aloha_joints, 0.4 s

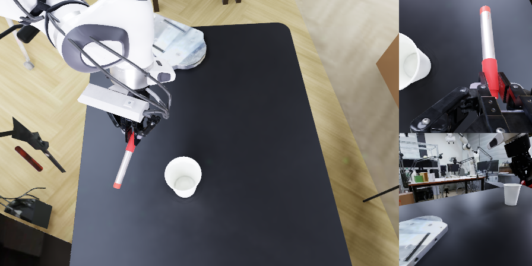R joints 40 23 -18 -115 -11 120 -35, 507 146 140, -15 -38 -92, -90 43 -3, 19. Camera 649 -196 836, 3 45 -89, 100 -7 0
[0.697, 0.394, -0.314, -2.007, -0.199, 2.092, -0.613, 0.22]

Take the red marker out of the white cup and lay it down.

[0.778, 0.578, -0.281, -1.948, -0.273, 1.993, -0.514, 0.00]
